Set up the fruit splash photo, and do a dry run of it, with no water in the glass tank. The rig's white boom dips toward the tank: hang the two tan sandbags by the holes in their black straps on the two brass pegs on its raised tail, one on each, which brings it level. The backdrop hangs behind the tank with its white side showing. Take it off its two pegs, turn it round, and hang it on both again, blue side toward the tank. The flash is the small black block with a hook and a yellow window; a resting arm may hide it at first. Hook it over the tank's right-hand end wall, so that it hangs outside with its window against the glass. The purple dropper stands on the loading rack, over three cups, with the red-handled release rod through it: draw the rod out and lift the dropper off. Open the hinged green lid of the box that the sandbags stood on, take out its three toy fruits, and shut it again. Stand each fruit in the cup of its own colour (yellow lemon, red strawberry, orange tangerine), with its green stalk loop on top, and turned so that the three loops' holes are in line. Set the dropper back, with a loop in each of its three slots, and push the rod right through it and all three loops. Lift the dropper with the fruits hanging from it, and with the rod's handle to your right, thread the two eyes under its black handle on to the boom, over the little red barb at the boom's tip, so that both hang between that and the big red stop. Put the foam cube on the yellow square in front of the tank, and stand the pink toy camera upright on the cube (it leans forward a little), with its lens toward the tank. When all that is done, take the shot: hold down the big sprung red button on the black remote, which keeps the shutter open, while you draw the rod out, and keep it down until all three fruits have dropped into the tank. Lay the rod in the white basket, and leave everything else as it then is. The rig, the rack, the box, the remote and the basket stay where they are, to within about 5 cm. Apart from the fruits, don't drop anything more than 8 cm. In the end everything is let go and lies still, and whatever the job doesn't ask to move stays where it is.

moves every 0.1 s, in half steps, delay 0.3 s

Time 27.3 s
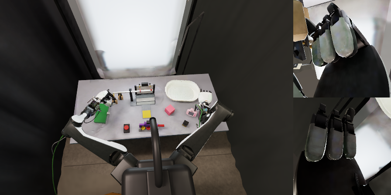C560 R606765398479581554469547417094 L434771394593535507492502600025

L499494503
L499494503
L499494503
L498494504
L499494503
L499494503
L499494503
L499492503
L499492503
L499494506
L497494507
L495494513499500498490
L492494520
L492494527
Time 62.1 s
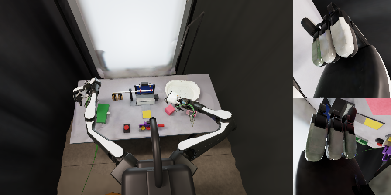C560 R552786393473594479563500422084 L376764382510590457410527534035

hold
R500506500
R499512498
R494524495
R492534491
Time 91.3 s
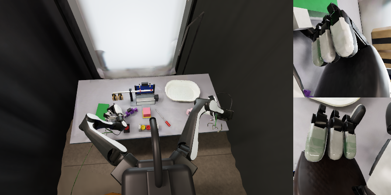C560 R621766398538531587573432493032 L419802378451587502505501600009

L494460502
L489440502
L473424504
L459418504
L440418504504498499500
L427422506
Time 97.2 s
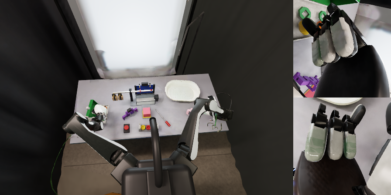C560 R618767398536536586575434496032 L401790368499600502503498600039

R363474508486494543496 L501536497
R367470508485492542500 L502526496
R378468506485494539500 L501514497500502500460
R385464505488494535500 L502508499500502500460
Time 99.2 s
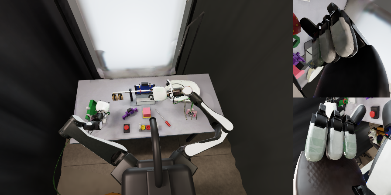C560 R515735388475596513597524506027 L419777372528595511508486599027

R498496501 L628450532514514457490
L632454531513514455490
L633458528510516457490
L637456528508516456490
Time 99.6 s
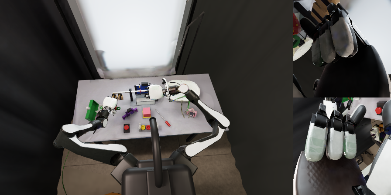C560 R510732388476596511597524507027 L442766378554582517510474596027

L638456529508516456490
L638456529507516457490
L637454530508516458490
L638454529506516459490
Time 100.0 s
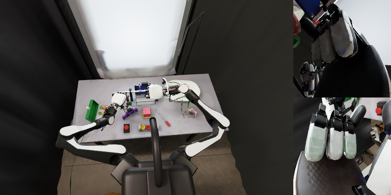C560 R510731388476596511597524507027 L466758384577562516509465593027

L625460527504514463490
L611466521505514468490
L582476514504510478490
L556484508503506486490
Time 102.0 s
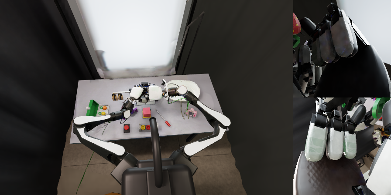C560 R508738390472595513596528504027 L504745392597525505506456589027

R498502497500500500486
R498500497
R498502497
R497502495
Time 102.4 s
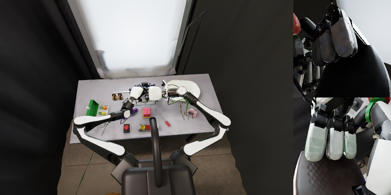C560 R508740391472595513596528503003 L504745393597525506506456589027

R497500495 L500500500500500500524
R497500495 L500500500500500500524
R498500497 L500500500500500500520
R498502497 L500500500500500500512
R498502497 L500500500500500500508
L500500500500500500506
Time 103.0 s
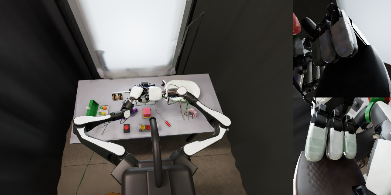C560 R508740391472595514596528503002 L504745393597525506506456589035

R499500496 L500500500500500500505
R499500496 L500500500500500500505
R498500497 L500500500500500500505
L483496500500500500505
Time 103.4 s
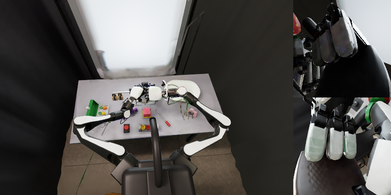C560 R508740390472595513596528503002 L504745393597525506506456589040

L467492498500500500505
L451490499
L447490500
R498512487496498498500 L453502498501496509500
R496524476492498496500 L456512496502494513500
R495550450482498491500 L436528491501490523500
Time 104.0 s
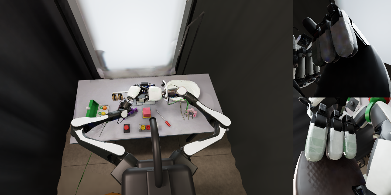C560 R508740390472595513596528504002 L499743392597523505506456590041

R493570430477496487500 L412542488502488535500
R490590407472494483500 L383554485502484542500
R488602394468494481500 L366560485502482549500
R489606391467494479500 L359562482500480553500
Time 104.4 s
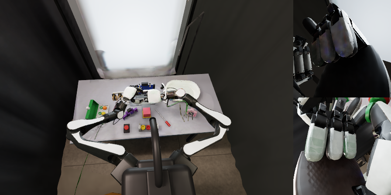C560 R507746384475597506597525502002 L489746391593534509507456589041

R486608391465494478500 L358558480500480553500
R486602405469496480500 L360558479498480554500
R488596419473496482500 L362560478497480556500
R492572445481498486500 L366558473492478556500
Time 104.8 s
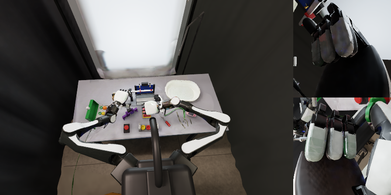C560 R506765365488598484599512501002 L465758389575563520512458590041

R492550467487498492500 L368560469489478558500
R495526486493498497500 L373562470487476559500
R497510499 L376568471486474561500
R501502504 L399576477484476552500
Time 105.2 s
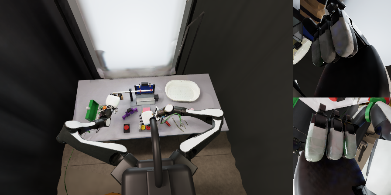C560 R505782351500594467600501502002 L438770385540588526515466593041

L424584481484480545500
L457570490487486528500
L483556492491492516500
L498532497495496506500
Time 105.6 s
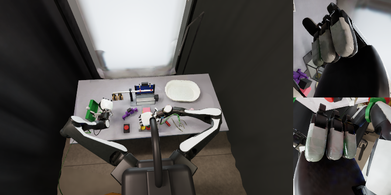C560 R504784350500594465600500502002 L413782380495598521511480597041

L502514499
L503504501
hold
hold
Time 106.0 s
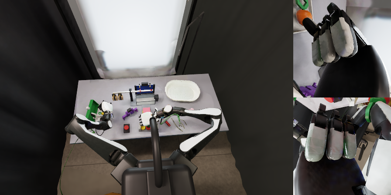C560 R504784350500594465600500502002 L409791379483598515508486599041

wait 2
R500504500 L498504501
R500508500 L497510502
R499516503503500501500 L492522503500498500500
R499524503 L492532503498496501500
R500526500 L494538502498496501500
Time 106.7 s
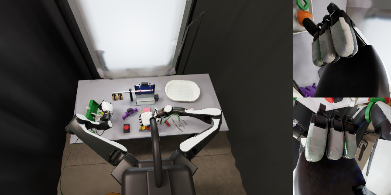C560 R504784350500594465600501502002 L408791379483597515507486599041

R499522498 L495540503497496499500
R499516498 L496532501
R499510498 L497522499499496498500
R499506498500498500522 L501512497499498498460
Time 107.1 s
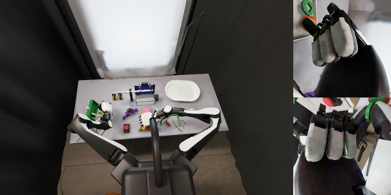C560 R504787351500594467600501502002 L406796380482597514505486599041

R497502499500498500522 L502506499500500500460
R499500498500500500516 L500502500500500500471
R500500500500500500510 L500502500500500500478
R500500500500500500507 L500500500500500500478
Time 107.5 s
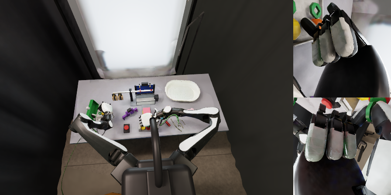C560 R504789351500594467600501503006 L406799380482598513503487599028

R499500498500500500506 L500500500500500500478
R499500498500500500505
R499500498500500500505
R500500500500500500505
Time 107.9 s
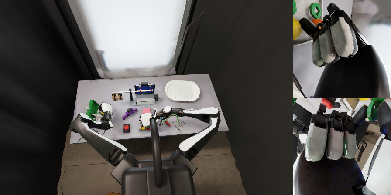C560 R504789351500594467600501503015 L406799381482598513503487599025

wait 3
R499492503 L500492500
R498486504 L500484500
R500470510 L503462498501502502490
R500452517 L503438501
R493424543493510504500 L529412507514516527490
R487404562486520507500 L553396514523530552490
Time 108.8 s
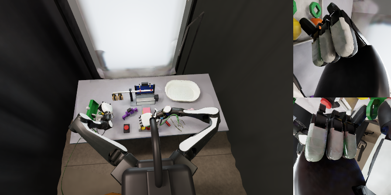C560 R504788351501594466600500503016 L406798380483598512503488599025

R477398591482532510505 L592414517529536557490
R474402607478540510505 L614440514528538556490
R468408613476542511505 L627458513525538555490
R464410611473540511505 L632466512523538555490
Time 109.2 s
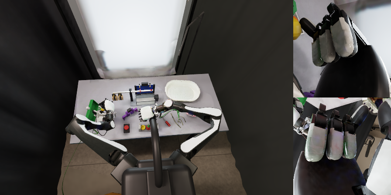C560 R502774358495590456600502493016 L411780382458587526521481596025

R462412611473540511505 L633470511524536556490
R462412611475540510505 L632470512523534559490
R464422597478534510505 L631470515520530561490
R468432585481530508500 L632466517517526564490
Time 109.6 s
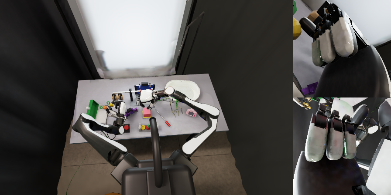C560 R497756378474578443593503462017 L432768386435554553553483583025

R476454557486520505500 L636464519513520566490
R483468538492512503500 L637460520511516570490
R488484515497506502500 L624464519507512560490
R493496504 L609466518504510553490
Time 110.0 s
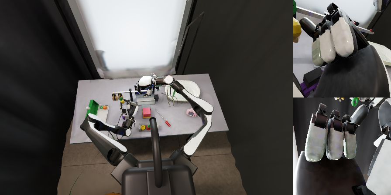C560 R491742396456566439581500441018 L456759389430509570571505570025

L575476514503506537490
L549484508502504521490
L522492504501500509490
L507498503
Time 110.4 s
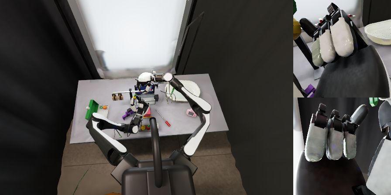C560 R490739399452564440578499438018 L479751392439474575568532566025

hold
hold
hold
R495504496
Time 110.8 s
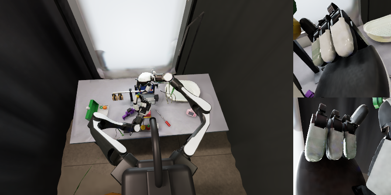C560 R490739399452564440578499437018 L483750393442469575566537566025

R491510494500498500500
R481520486499496503500
R471526479
R474526479
R479520483498496501500
R488510493501498502480
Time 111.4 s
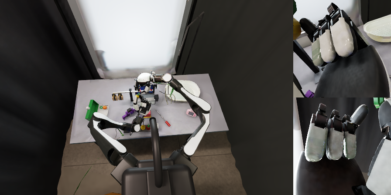C560 R487740398451563440578501438018 L483750393441469575566536566025

R496504498500500500480
R500500500500500500490
hold
hold
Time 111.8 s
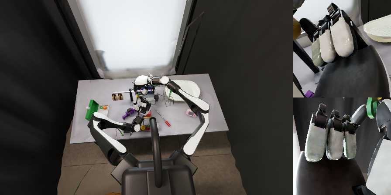C560 R484743396452563439579501439009 L483750393441470575566536566025

hold
L502500499500502500524
L502500499500502500524
L502500499500502500520
L500500500500500500512
L500500500498500501508
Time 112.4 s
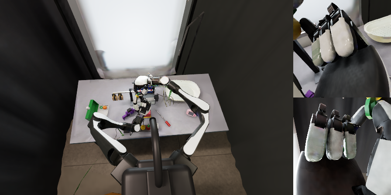C560 R484743395452563439579501439005 L483750393441469575566536566028

L500502500497500499506
L498502501499500498505
L498500501500500500505
L500500500500500500505
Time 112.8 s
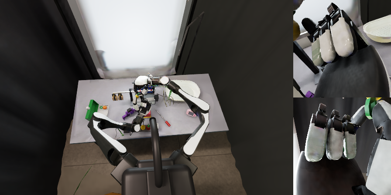C560 R484743395452563439579501439005 L483749393442469575566536566038

L510508486499500498505
L520512472
L527516465
L530520463
L509522474494500492500
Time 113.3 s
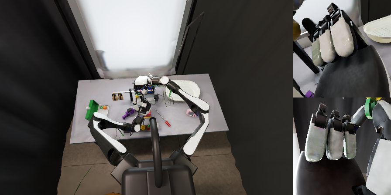C560 R484743395452563439579501439005 L483749392441468575565536567039

L490524485490500485500
L458532488481498469500
L431542487477496455500
L400542488476490446500
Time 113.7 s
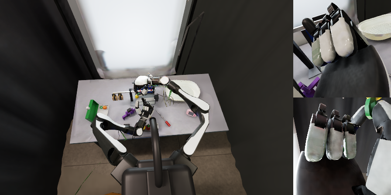C560 R484743395452563439579501439005 L487753387441472576567535565039

L382538491476484439500
R503508491502496499498 L368528495477478438505
R505516482504492495498 L365520500480476439505
R510534457505482489498 L360512504481472440505
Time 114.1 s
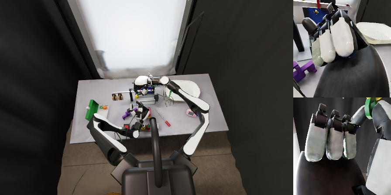C560 R484743395452563439579501439005 L474763384435510575575519563039

R515548437509474484498 L355508504482472442505
R520564412511464480498 L355508507484470441505
R521574399513458479498 L352508506483468444505
R522578391513456479498 L357508510482466445505
